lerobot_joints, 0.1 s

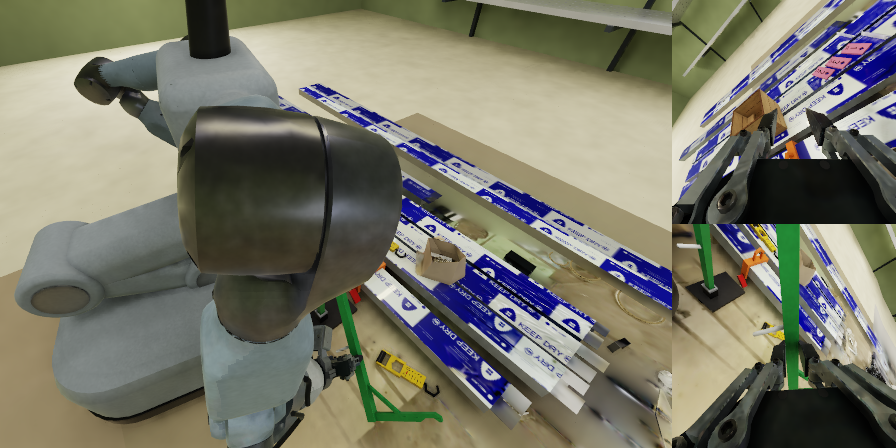R joints -54 -22 -84 113 -3 27 55, 99 -459 311, 70 19 -69, 68 -46 57, 18. L joints 138 -58 -40 -119 -2 -6 -27, 209 407 265, 86 22 -46, -6 -85 -53, 41. Camera -43 -671 973, 29 64 -71, 91 -41 0
{"right_j1.pos": -53.6, "right_j2.pos": -21.5, "right_j3.pos": -84.3, "right_j4.pos": 112.9, "right_j5.pos": -3.2, "right_j6.pos": 27.3, "right_j7.pos": 55.1, "right_grip.pos": 18, "left_j1.pos": 137.9, "left_j2.pos": -58.4, "left_j3.pos": -39.5, "left_j4.pos": -119.3, "left_j5.pos": -1.9, "left_j6.pos": -5.7, "left_j7.pos": -26.8, "left_grip.pos": 40}

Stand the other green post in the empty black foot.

{"right_j1.pos": -50.4, "right_j2.pos": -21.4, "right_j3.pos": -87.0, "right_j4.pos": 110.8, "right_j5.pos": -18.0, "right_j6.pos": 25.9, "right_j7.pos": 68.5, "right_grip.pos": 1, "left_j1.pos": 134.1, "left_j2.pos": -60.3, "left_j3.pos": -33.8, "left_j4.pos": -115.9, "left_j5.pos": 15.8, "left_j6.pos": -9.6, "left_j7.pos": -35.5, "left_grip.pos": 42}
